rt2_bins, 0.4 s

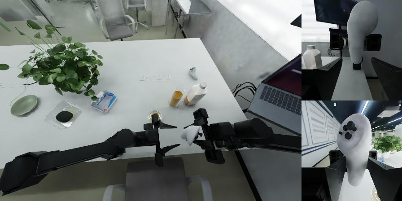R 31 -29 253, 0 100 9, 100 0 1, 36. L 32 12 221, 1 -100 9, -100 -1 0, 61. Camera -1 114 603, 46 -3 -88, -7 -100 0

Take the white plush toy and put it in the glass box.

0 128 128 128 128 128 128 255 128 119 129 128 128 128 76
